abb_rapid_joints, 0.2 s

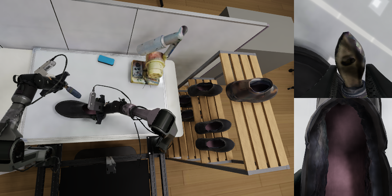R joints 54 106 -56 62 16 -86, 217 78 102, 12 61 -78, 99 -14 4, 74. L joints -7 86 -62 -15 52 -37, 333 219 202, 28 -27 -92, 54 -75 39, 26. Camera 2 7 1057, 27 -25 -93, -9 -97 24
T_ROB_R: MoveAbsJ [54.1,106.4,-56.1,62.3,15.8,-86.4], vmax, fine, tool0;
T_ROB_R: g_MoveTo 73.8;
T_ROB_L: MoveAbsJ [-6.6,85.6,-62.4,-15.4,52.5,-36.9], vmax, fine, tool0;
T_ROB_L: g_MoveTo 25.7;

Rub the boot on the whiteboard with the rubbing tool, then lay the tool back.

T_ROB_R: MoveAbsJ [53.7,106.5,-55.6,62.9,15.2,-84.4], vmax, fine, tool0;
T_ROB_R: g_MoveTo 33.0;
T_ROB_L: MoveAbsJ [-14.3,82.0,-62.4,-10.8,50.9,-34.1], vmax, fine, tool0;
T_ROB_L: g_MoveTo 0.0;
